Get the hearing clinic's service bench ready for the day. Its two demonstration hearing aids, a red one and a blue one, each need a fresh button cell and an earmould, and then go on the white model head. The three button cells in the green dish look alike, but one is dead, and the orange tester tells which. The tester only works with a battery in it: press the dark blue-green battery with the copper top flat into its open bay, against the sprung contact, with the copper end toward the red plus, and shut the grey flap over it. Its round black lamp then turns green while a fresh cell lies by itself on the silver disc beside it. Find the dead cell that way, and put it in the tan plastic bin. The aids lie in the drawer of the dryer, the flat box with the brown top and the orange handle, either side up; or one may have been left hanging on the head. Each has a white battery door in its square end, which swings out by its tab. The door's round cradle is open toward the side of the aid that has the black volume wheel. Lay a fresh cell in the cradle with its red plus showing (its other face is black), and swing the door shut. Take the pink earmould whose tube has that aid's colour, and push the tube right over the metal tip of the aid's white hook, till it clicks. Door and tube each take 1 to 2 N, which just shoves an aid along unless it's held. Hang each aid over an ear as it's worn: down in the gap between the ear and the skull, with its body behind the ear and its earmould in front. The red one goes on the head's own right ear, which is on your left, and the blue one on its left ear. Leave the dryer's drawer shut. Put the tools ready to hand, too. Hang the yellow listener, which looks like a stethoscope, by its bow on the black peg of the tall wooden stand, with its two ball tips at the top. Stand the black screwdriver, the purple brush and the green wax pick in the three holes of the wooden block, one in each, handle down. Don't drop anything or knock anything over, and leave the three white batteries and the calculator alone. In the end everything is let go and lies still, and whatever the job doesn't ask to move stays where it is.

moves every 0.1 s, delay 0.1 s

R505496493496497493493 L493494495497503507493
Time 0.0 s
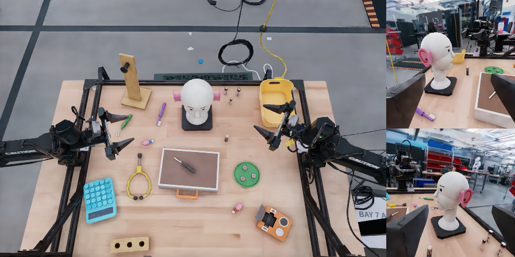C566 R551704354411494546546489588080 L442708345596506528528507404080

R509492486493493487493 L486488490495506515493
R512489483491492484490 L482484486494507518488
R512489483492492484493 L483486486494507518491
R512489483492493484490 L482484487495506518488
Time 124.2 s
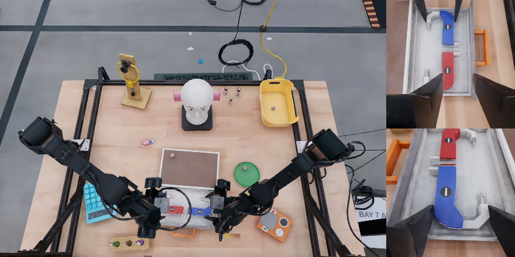C566 R506753283428569508511500599064 L473730278545589496493499400035

R500501501500500500460
R500500500500500500460
R501500500500500500460
hold
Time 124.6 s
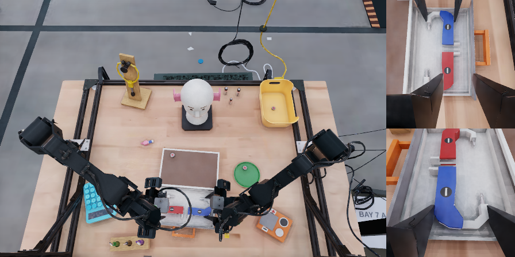C566 R506753283428569508511500599064 L473730278545589496493499400035

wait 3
R500485502
R500470504
R499476502
R497480510
R497479520500500499490
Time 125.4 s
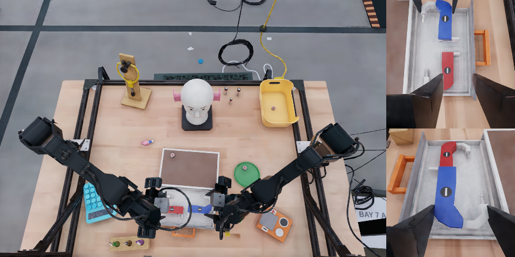C566 R506745285428569508511500599064 L473730278545589496493499400035

R496474524
R495479527
R494483531500500499490
R494486532
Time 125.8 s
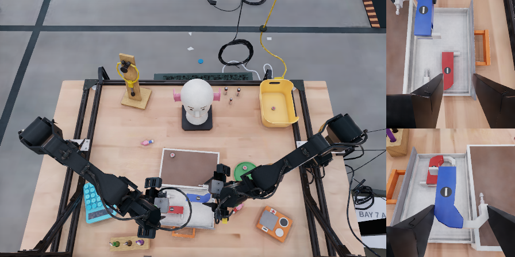C566 R503736296429570508512500599064 L473730278545589496493499400035

R494495532 L506502511499500498491
R493503534 L514505522499500497491
R493509536501499501490 L517507527499500496494
R496506522 L510504516
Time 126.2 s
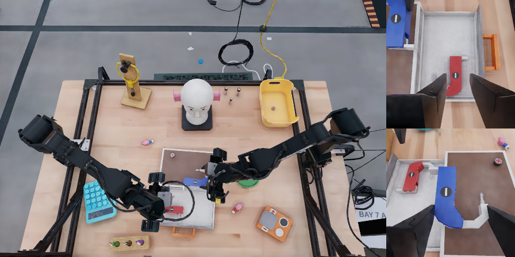C566 R501736310429570508511500599064 L477731285548588495493498400027

R497511517 L511504518499500497491
R496518518 L515506524499500496491
R496519518 L515507525499500497494
R498513509 L514506523500501496490
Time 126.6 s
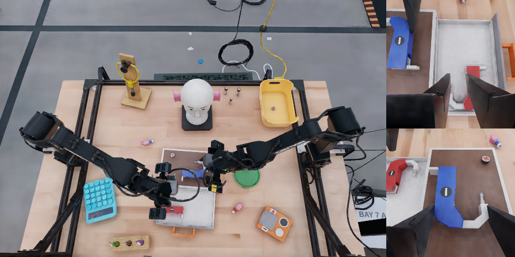C566 R500742317429570508511499599064 L482733294552585494493497400018

R499510502 L515506524500500496491
R499509500 L514506524500500496495
R500505500 L512505519500500496490
L509505515501500497491
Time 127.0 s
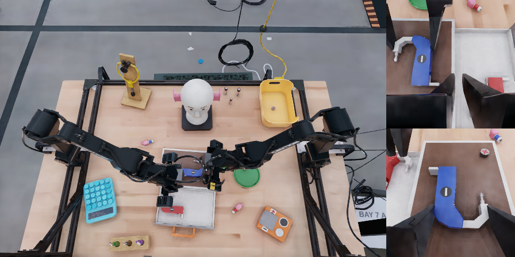C566 R500745317429570508511499599064 L488735303556582494493497400002

L508503512
L506503510500500498500
L505502508
L504502506
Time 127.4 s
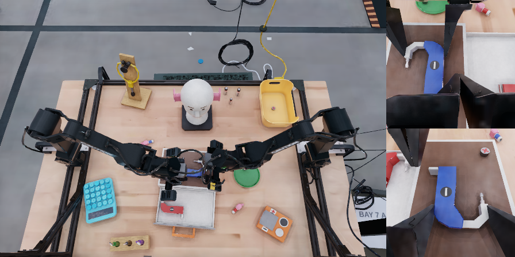C566 R500745317429570508511499599064 L490736307559581494493498400000

L503501505500500499500
L502501504
L503501504
L503501503500500499500
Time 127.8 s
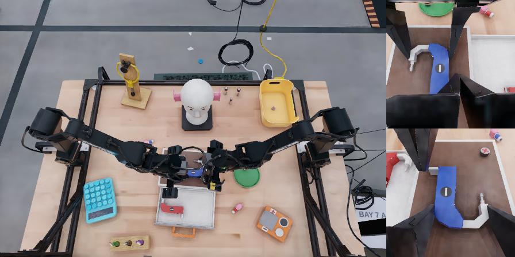C566 R500745318429570508511499599064 L491737309559580494493498400000

L502502504
L501501502
hold
hold
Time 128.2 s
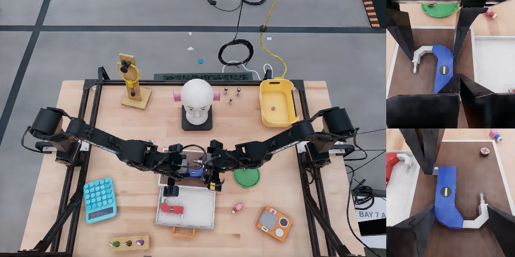C566 R500745318429570508511500599064 L492737310560580495493499400000

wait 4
L502510500501501499500
L504520499
L500522498
L496517496
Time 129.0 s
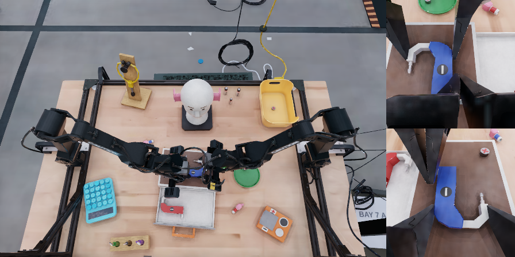C566 R500745318429570508511500599064 L493743309561579494491499400000

L489509495
L484504494
L481502496
L480503500
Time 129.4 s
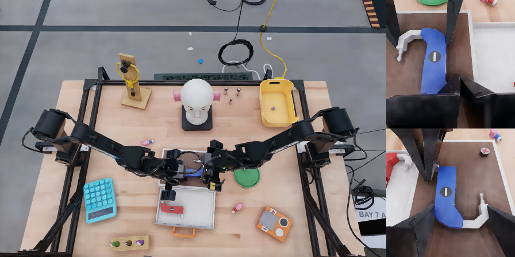C566 R500745318429570508511500599064 L488745307561579494491499400000

L480502505
L481502509
L485501513
L488501515
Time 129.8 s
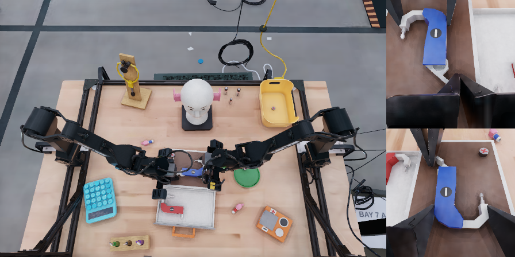C566 R500745318429570508511499599064 L480745310561579494491499400000

L491501517
L494501519
L498501518501500501500
L500500518
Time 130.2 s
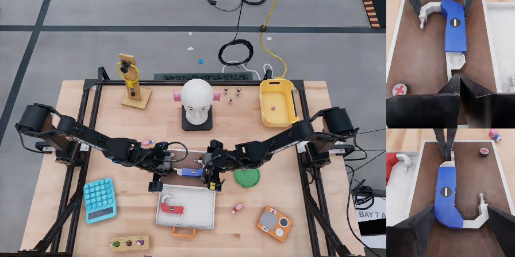C566 R500745318429570508511499599064 L478745317561579494492499400000

L502498514
L502499510
L502500505
hold
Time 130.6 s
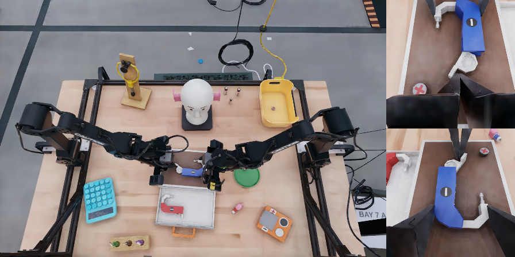C566 R500745318429570508511499599064 L479745321560580494491499400000

L499498497
L498496495
L498486495
L499478497
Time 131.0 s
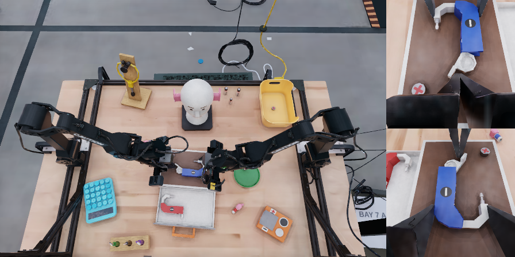C566 R500745317429570508511500599064 L478743320560580494491500400000

L500484498
L500494499
hold
hold
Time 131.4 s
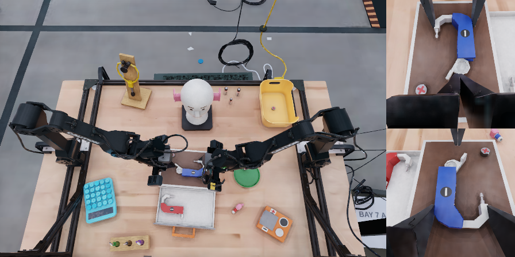C566 R500745317429570508511500599064 L478739319560580495491500400000

hold
L495498511500499505514
L490497520501497510513
L490496521501496510511
L494498511500498505500
L496498509500499504514
